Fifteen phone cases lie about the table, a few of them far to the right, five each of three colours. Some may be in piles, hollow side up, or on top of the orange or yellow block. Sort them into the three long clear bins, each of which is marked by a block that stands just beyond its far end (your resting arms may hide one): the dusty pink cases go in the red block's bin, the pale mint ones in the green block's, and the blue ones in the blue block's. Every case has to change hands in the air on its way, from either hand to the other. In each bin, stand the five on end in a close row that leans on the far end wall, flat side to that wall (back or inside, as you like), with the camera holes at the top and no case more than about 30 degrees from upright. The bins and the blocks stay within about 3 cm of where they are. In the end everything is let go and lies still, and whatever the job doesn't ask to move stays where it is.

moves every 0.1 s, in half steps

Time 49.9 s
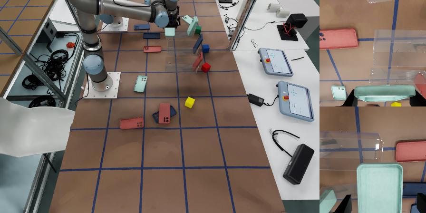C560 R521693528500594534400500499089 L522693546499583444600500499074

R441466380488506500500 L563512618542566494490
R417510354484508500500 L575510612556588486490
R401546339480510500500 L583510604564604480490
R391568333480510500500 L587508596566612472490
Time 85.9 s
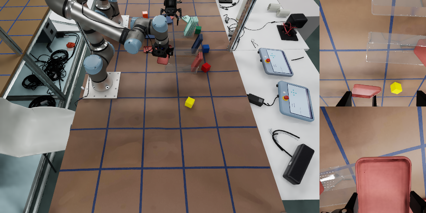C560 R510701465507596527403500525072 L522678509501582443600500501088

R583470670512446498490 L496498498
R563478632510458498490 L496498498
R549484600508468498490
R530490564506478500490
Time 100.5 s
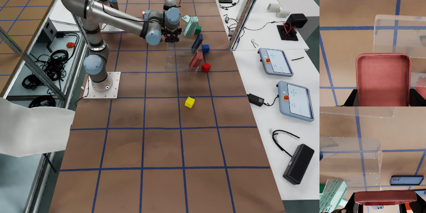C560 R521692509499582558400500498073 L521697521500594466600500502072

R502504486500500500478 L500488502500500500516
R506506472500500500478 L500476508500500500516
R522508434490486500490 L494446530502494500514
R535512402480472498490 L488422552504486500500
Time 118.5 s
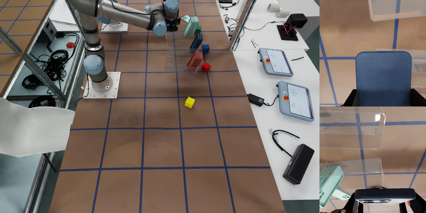C560 R521691535499582558400500498074 L521698546500594466600500502073

R506504478500500500477 L498474508500500500515
R520508448494490500490 L498442530500510500514
R532510422488480500490 L500414552502520498500
R550510428470452496490 L499434592506556498500
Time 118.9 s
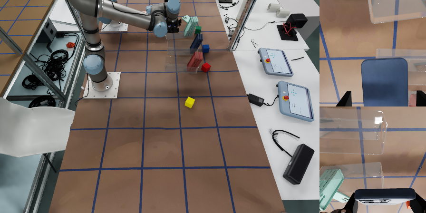C560 R523692530497583556400500495073 L520692549499594467600501498088

R566512442454428492490 L497462624510588498500
R576510466442406482490 L495504648512616496500
R582508486434394476490 L495534662514636494500
R584506500434386466490 L495556668514646492500
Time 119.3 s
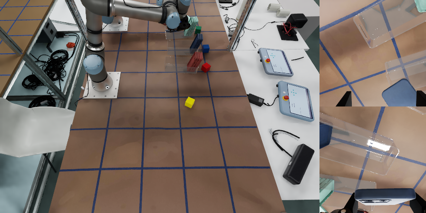C560 R530694524488592537406501467073 L520690563490596473593500463088

R588504510436382458490 L495566670514650490500
R590504514440382450490 L495572672512654488500
R592502517446380442490 L495574672510654486500
R592502519456384438490 L495578672508654486500
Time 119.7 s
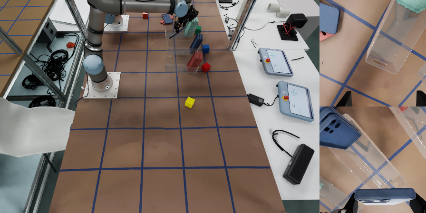C560 R542695525498600504438502422073 L519699586482598490546499411088

R590500522462386434490 L495578672506654484500
R580500520472400440490 L497576672502654484500
R568502518480412446490 L497574672500654482500
R552498514488432458490 L497574672496656482500
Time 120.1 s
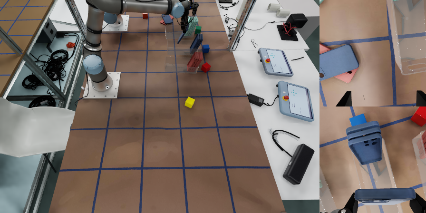C560 R552696527524597496478502403073 L519708606486599501485499401088

R538496512492450466490 L497576674494658482500
R524496508496468478490 L497576674492658484500
R512496506498482486490 L495578674490660484500
R506496504498490492490 L495572662490648486500
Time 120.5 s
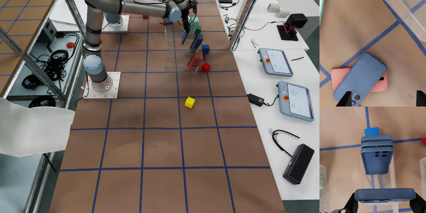C560 R556695528534594499494501400073 L518716625494600504434499425088

R502498502500494496490 L495566650488638488500
L497554622490614492500
L497544596492588494500
L498530564494558496500
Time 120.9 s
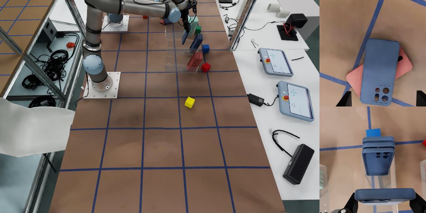C560 R556696528535594499496501400073 L518722638499600501408499461088

L498520538496534498500
L500512520498518498500
L500506510500508500500
L500504504
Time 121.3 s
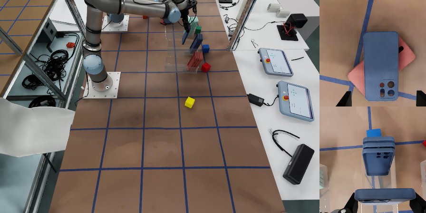C560 R556695528536593499496501400073 L518724643500600500403500474088

hold
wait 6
R510510500 L502510494
R518520500 L504518486
R544548500500502502490 L506544470
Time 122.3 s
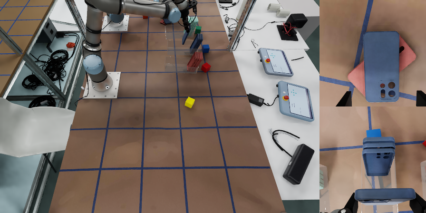C560 R557696528536593499496501400073 L518725643500600500403500475088

R568574498 L508568454
R578590498 L508586452
R584600498 L506596454
R572596498 L504592464
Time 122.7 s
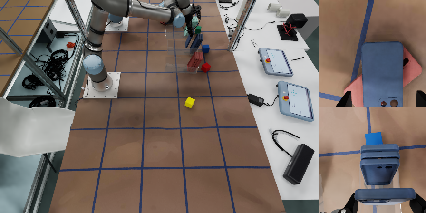C560 R565706528535594499495501400073 L519735637500600500403500475088

R560588498 L502586476
R542570500 L500566484
R530556500 L500550492
R518536500 L498532496498498500462
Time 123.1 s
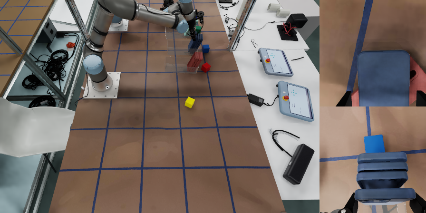C560 R571714528535594499495501400073 L520743635500600500403500475088

R512522500 L498518498498498500462
R506512500500500500516 L498510498498498500462
R504506500500500500516 L498506500
R494492500500500500515 L500490500500500500474
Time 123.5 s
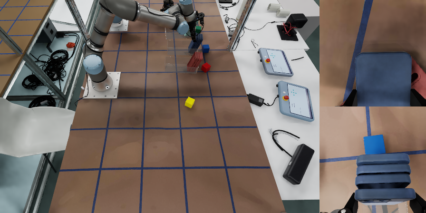C560 R572716528535594499495501400075 L520745635500600500403500474073

R486478500500500500516 L500474500500500500477
R462442500500504502513 L500432498500498500477
R440408500500506504500 L500392498500496500477
R410382498502530520500 L500358470504470500490
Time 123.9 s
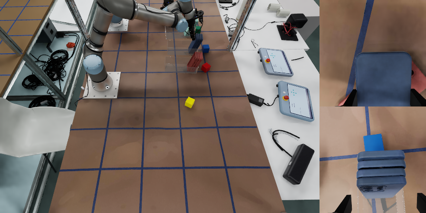C560 R568710528534594498493501400089 L520739635500600500404500473073

R388368493506554534500 L500338444506444502490
R376374489514580550500 L499356408510408506490
R370382487520600562500 L499380378512380508490
R368392487530612568500 L499406358514360512490
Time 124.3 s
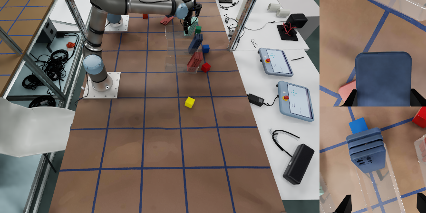C560 R554696527515599496465502406089 L520722625497600502417499444073

R370398485538620570500 L499426346514348514490
R372404487550624566500 L497436338512340516490
R374408491558626560500 L497442330510332518490
R378414497566626550500 L497446324506326522490
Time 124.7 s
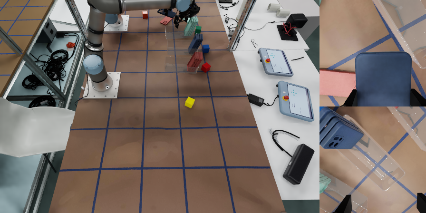C560 R541686525492599511428502431089 L520715611491600504454499411073

R380424503570624544500 L497446316504320522490
R394442511568612532500 L497444310500314524490
R406460519564600522500 L499442304496310526490
R430484522548574514500 L499442300492306524490
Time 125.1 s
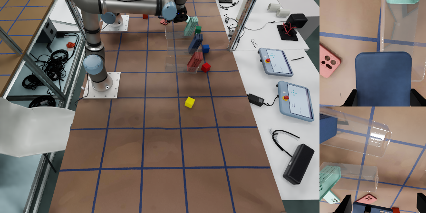C560 R526677526492588546402501480089 L520709590484598495522498402073

R450504526534552508500 L501440296488304524490
R470510520522532506500 L501440296484304522490
R482510514512518502500 L501440298480304520490
R492506508506508502500 L501444312480320516490
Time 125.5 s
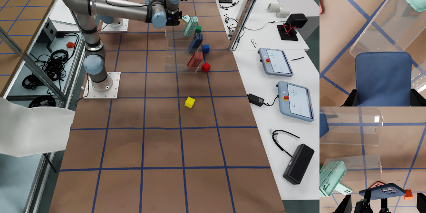C560 R521677529498583556400500497089 L520705573484597482571499430073

R496504504 L503444328480334512490
L499454358482364510490
L499462388484392506490
L498472424488426504490
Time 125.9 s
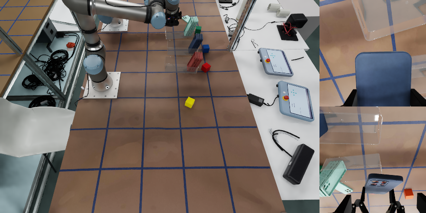C560 R521678529499582557400500498089 L521699554497595469599499487073

L498482454492456502490
L498490476496478502490
L498494488498490500490
L500496494
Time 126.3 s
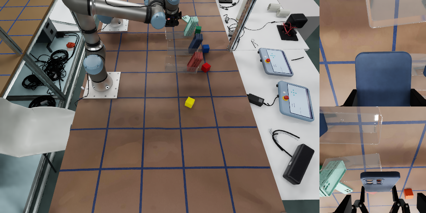C560 R521678529499582557400500498089 L521698550500594466600500501073

L500496498
hold
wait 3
R500510506
R500518512
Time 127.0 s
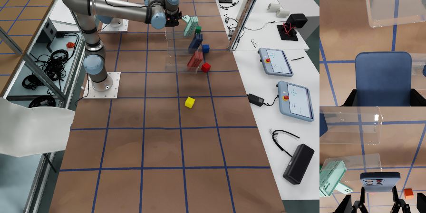C560 R521678529499582557400500498089 L521698550501594466600500501073

R500544528
R500564544
R500574550
R500576550502502500500
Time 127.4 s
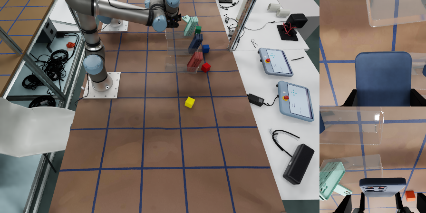C560 R521685533499582558400500498089 L521697550501594466600500501073

R500564542
R498550534
R498532522500500500462
R498518514500500500462
